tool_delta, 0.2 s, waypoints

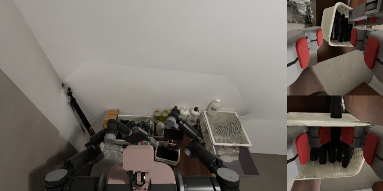R 213 1163 470, 4 98 -21, 97 -9 -23, 13. L 38 1041 446, 56 83 1, 83 -56 -2, 66. Camera 1223, -2 73 69, 100 2 0

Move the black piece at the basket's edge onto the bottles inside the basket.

R500499499501500500498 L500500500500500500498
